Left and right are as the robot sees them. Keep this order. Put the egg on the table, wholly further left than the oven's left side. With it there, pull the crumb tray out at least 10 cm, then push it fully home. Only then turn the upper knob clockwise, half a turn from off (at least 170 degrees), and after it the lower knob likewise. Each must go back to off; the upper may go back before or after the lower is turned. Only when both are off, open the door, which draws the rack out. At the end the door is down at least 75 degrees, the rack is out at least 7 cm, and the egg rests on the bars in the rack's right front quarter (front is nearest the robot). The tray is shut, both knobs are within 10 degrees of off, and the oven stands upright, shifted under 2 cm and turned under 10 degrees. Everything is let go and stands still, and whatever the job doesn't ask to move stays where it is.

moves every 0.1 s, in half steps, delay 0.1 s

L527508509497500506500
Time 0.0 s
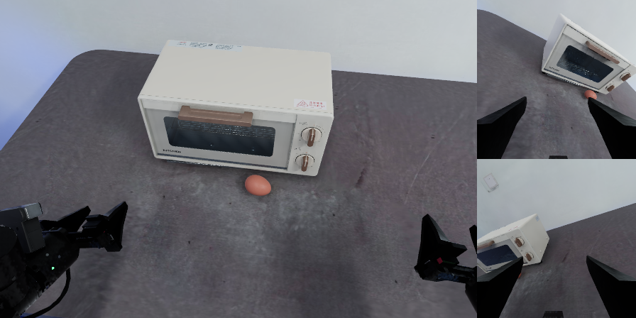C551 R578613307485512598592537509088 L444618324532529590587454483088

L556516518493500513500
L574518532492494521500
L581516539495490523500
L590506544498490520500
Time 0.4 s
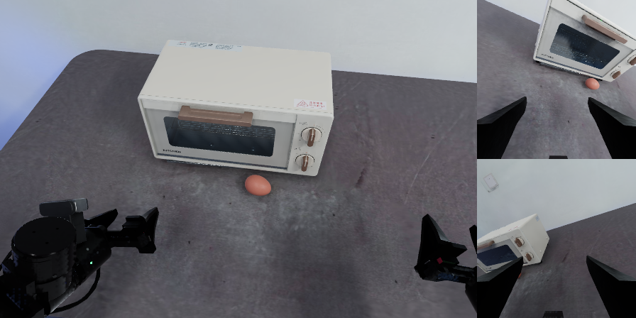C551 R578613307485512598592537509088 L459625327530543585593467484088

L596504543498492518500
L597508541494492519495
L597516539492494521500
L595524537491494523500
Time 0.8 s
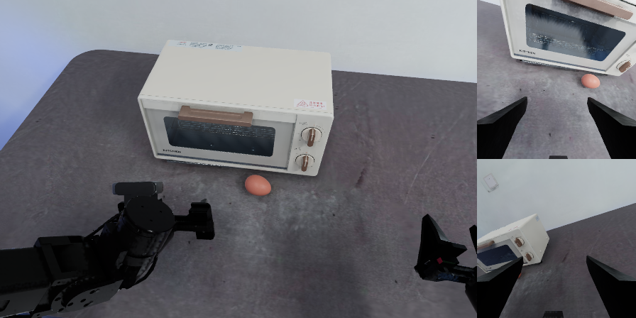C551 R578613307485512598592537509088 L480627334521551584597481487084

L595528535489496525500
L593530533487496526500
L590532532487496528500
L569530524489496523500
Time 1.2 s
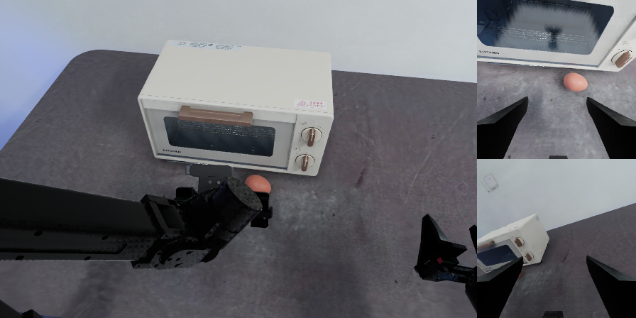C551 R578613307485512598592537509088 L501631342512559580599495489084

L548526516492496521500
L519516508496496515500
L500510502499498508500
L492506503
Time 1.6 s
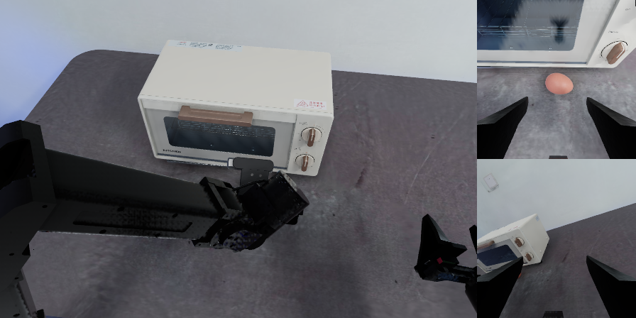C551 R578613307485512598592537509088 L508634344507563577599502489084

L494506503
L496506502
L494506503
L496506502
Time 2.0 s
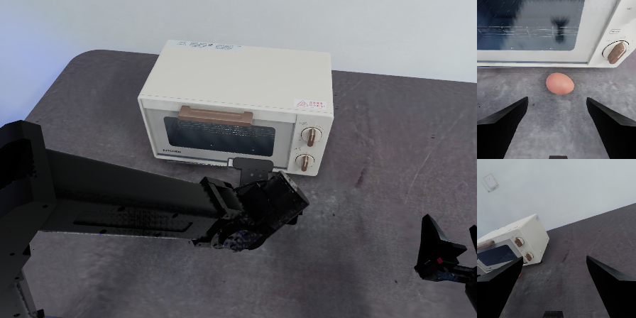C551 R578613307485512598592537509088 L508634344506563578599503489084

L498504502
L498502502
hold
hold
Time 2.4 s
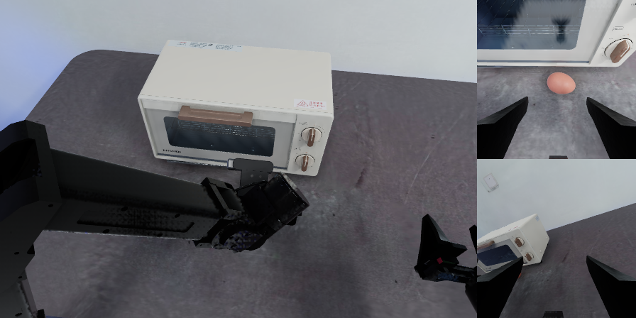C551 R578613307485512598592537509088 L508635344505563578599504490084

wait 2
L504514516500512500500
L508528533500522500500
L515538541498530500505
L521538540498534500505
L522530532500526498500
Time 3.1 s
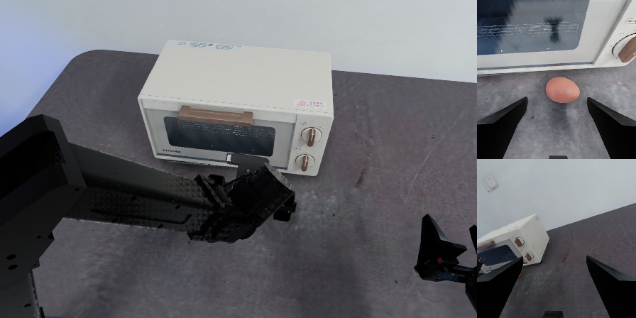C551 R578613307485512598592537509088 L509641352516564576597504477087

L519526526500514498500
L516518514500508500494
L513510511500504500494
L511500505502504498463
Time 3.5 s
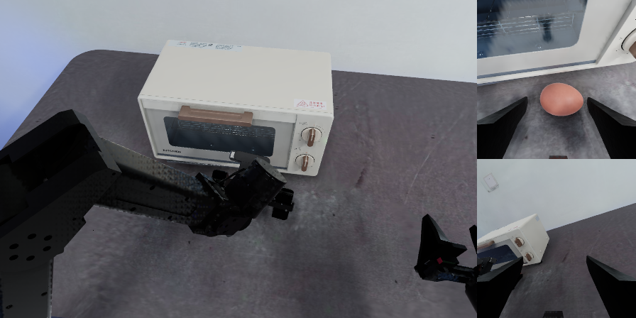C551 R578613307485512598592537509088 L510645355519564575596504472083

L506498501500504498466
L506500499500504498480
L504502500500504498493
L504500498500504498493
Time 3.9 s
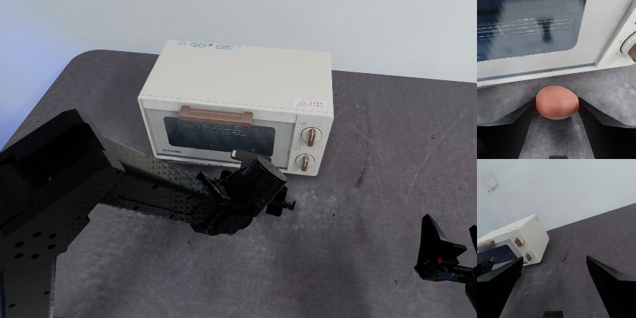C551 R578613307485512598592537509088 L511645356519563575596504472057

L504500498500502500492
L490456483
L474414469498502500480
L481430478
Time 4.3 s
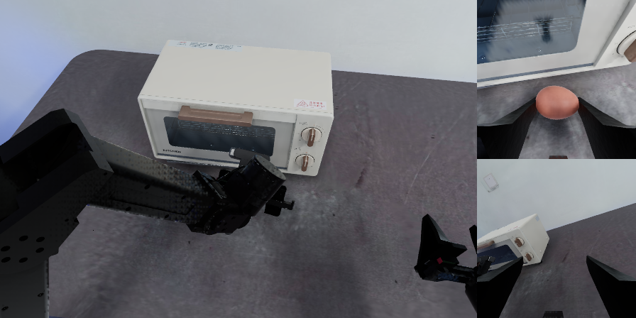C551 R578613307485512598592537509088 L509637354521563575596503471057

L491478489
L495510493
L500506496
hold
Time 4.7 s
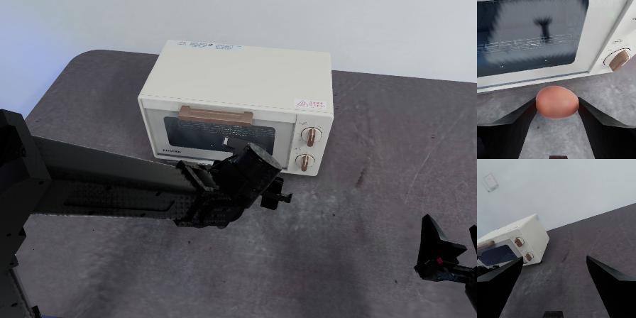C551 R578613307485512598592537509088 L508634353520563575596504471057

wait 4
L472500499500514500490
L441500499500530500490
L450492504504526500490
L458486505506532497490
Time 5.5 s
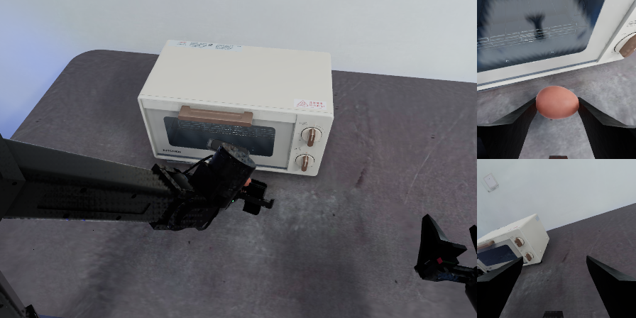C551 R578613307485512598592537509088 L499636352528565571592503461057

L450490500504538498490
L454490503504530500490
L458490499504534500490
L445492498504540498490
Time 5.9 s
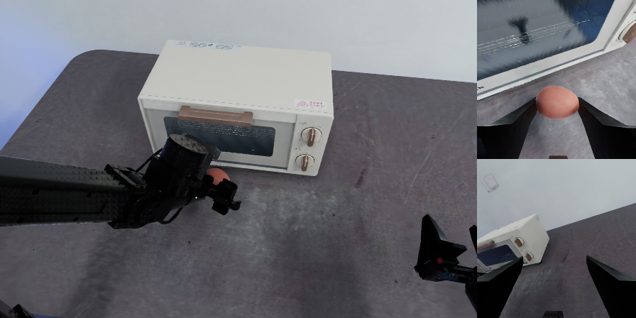C551 R578613307485512598592537509088 L489635352542565563583502444057

L454492499504532500490
L457492497504534500490
L445494494504540500490
L451496496502532500490
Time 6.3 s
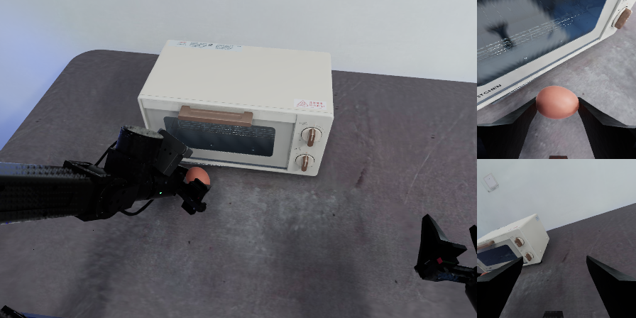C551 R578613307485512598592537509088 L479635352552565555572501431057

L455496491502536500490
L445494492504540498490
L455492495504532498490
L455494491504536500490
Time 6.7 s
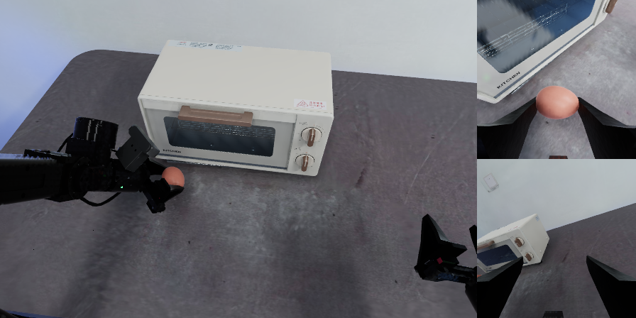C551 R578613307485512598592537509088 L467635352563565543556499417057

L445492492504542498490
L453494491502534498490
L456494485502536498490
L444494488504540496490
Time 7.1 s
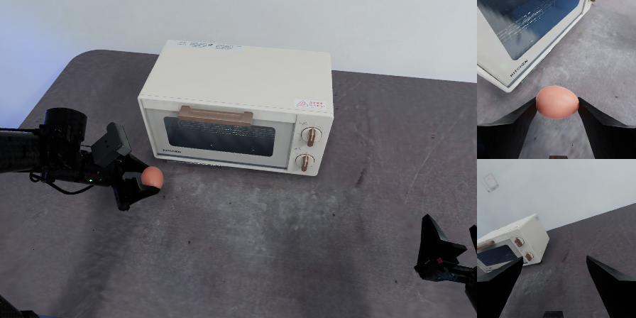C551 R578613307485512598592537509088 L458635352570565531541499409057

L452494490502532496490
L454496487502536496490
L445494494502542496490
L457494493501530494490
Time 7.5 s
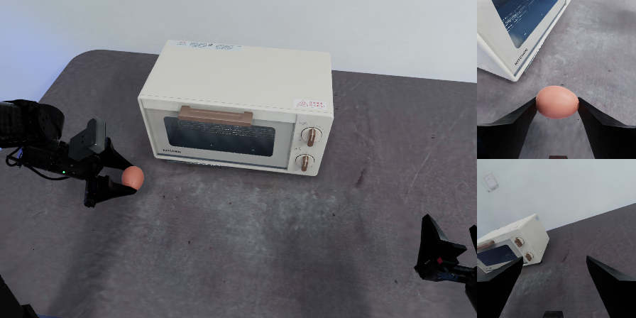C551 R578613307485512598592537509088 L445636354575564514518500402057

L466502500499522494490
L458508521502516496490
L449514528500512498490
L461514529498508498490
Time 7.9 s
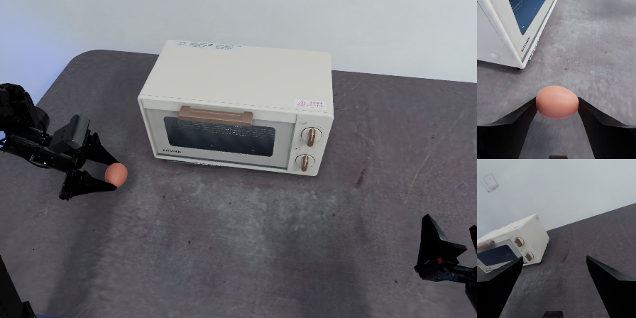C551 R578613307485512598592537509088 L436638358577563506507501400057

L475512527
L481510524
L484508520
L488506516
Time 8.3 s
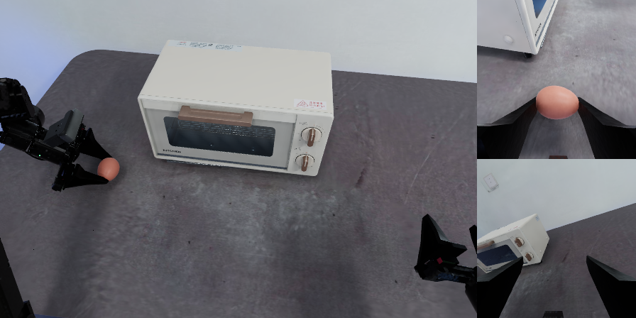C551 R578613307485512598592537509088 L432642364577563505505501400057

L489504511
L491502509
L493500507
hold
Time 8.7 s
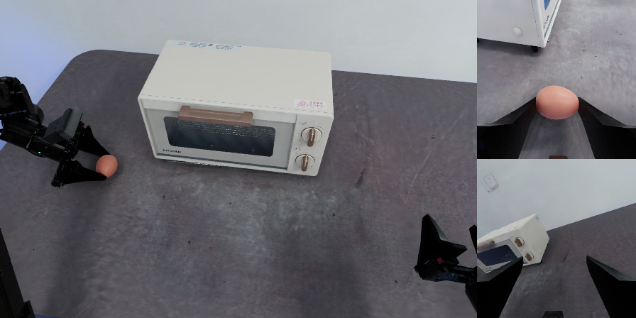C551 R578613307485512598592537509088 L430643367577563504505501400057

L500502496
L501508494
L501512494
L501508494498500496524
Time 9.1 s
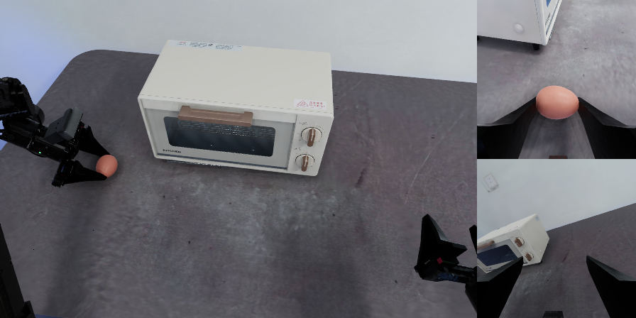C551 R578613307485512598592537509088 L429645367577563504505501400057

L502502496498500496524
L502498496498500496517
L502496496
L502496496
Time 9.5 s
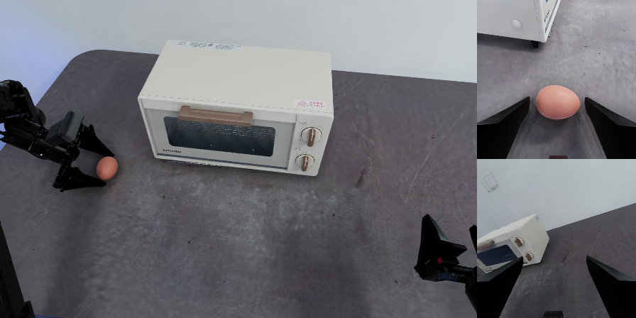C551 R578613307485512598592537509088 L429646367577563504505501400079

L502496496
L502496496
L502496498
L502496500
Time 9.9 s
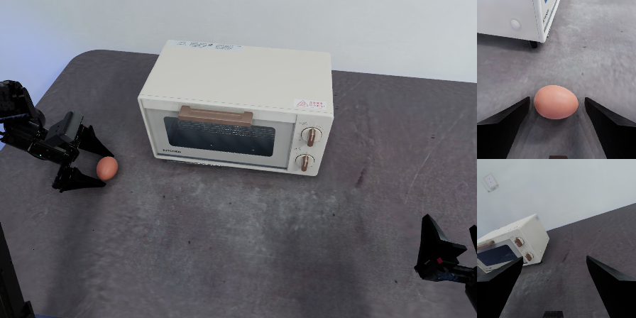C551 R578613307485512598592537509088 L429645366578563503505500400079

hold
hold
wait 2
R487502512500498470500 L478476501
R475504523503496439500 L458454499
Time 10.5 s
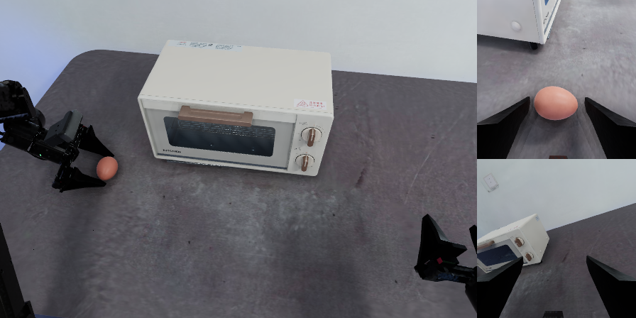C551 R577613307484513598594532511088 L429644367578562504505500400079

R470502536505498409491 L455438491500492498500
R471498542507500392491 L468436482500486498500
R467494544508498384489 L530460478501470494506
R467492544510498382493 L584486476503456488506
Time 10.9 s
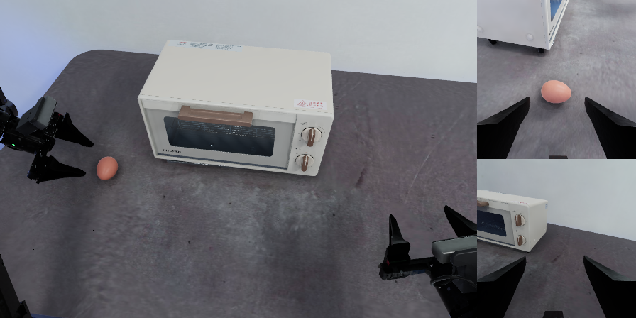C551 R571614314487521597596479517078 L423634365579561511513501401080

R465490544508496382491 L609506485507448487500
R463488545506496384494 L610504493509444487500
R461490545505494385491 L603500500511442487500
R461492543503494385494 L603498504510440485500
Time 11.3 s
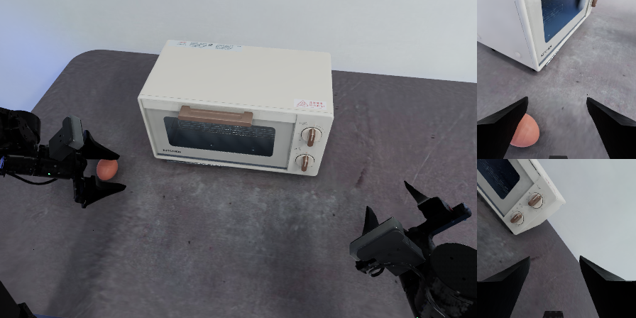C551 R562612323500525597545414522065 L446636356575554538545500411084

R459494543501494385491 L588504516512436486500
R459496543499494385494 L576506527514432486500
R459498543496494384491 L553508542518430486500
R459498543494494384494 L538508548522430485500
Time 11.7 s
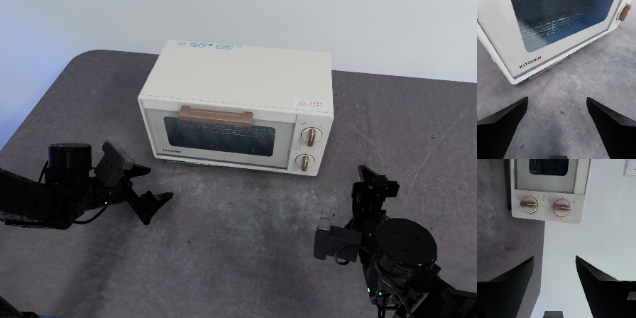C551 R551610332511522597473407525054 L463642355559549564574500433084

R459500543492492384491 L521504544521440487500
R459504541490492384494 L513494539521452487500
R459508541488494383491 L503486526515470490500
R459508541488494381494 L496482515511484495500
